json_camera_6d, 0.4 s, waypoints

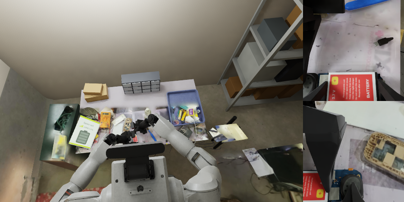R -126 226 1355, -68 49 55, -25 -86 45, 0. L -125 281 1334, 70 14 70, 27 86 -44, 57. Camera 1325, -2 -47 -88
{"right": {"position": [-0.126, 0.226, 1.355], "rotation": [-0.689, -0.168, -0.705, -0.252, -0.856, 0.451], "gripper": 0.000}, "left": {"position": [-0.125, 0.281, 1.334], "rotation": [0.665, -0.493, -0.561, 0.266, 0.858, -0.439], "gripper": 0.057}}

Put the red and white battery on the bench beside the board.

{"right": {"position": [-0.124, 0.229, 1.360], "rotation": [-0.703, -0.170, -0.691, -0.244, -0.855, 0.458], "gripper": 0.000}, "left": {"position": [-0.126, 0.280, 1.328], "rotation": [0.669, -0.496, -0.553, 0.267, 0.855, -0.444], "gripper": 0.045}}
